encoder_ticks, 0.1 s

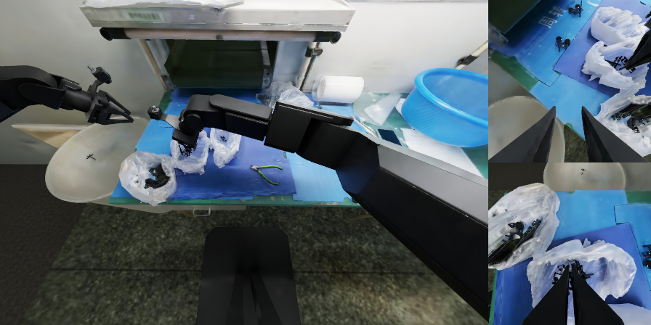R joints -60 -6 78 -70 -57 14 56, 521 239 87, 6 58 -81, 100 -8 1, 4. L joints 62 -67 -67 69 71 -54 -43, 585 410 146, 34 -47 -82, -82 -58 -1, 39. Torso joints 14. Base. Camera 219 23 469, 49 -1 -87, -1 -100 0
1367,1983,2936,1255,1404,2207,2690,4,2755,1285,1283,2828,2859,1431,1560,39,14,0,0,2048

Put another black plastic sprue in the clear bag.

1370,1983,2936,1255,1406,2207,2690,16,2755,1285,1283,2828,2859,1431,1560,40,14,0,0,2048
